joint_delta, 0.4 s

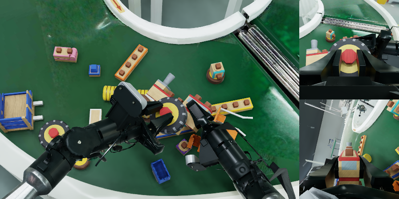R joints 30 106 -51 -17 -41 -96, 421 -2 148, 75 65 -15, 12 -35 -93, 31. L joints -24 82 -59 -63 23 61, 362 59 221, 63 -64 -43, -66 -74 15, 24. Camera 10 22 1019, 42 9 -90, 20 -98 0

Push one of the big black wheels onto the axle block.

R501496496499499504469 L497502504499492503476
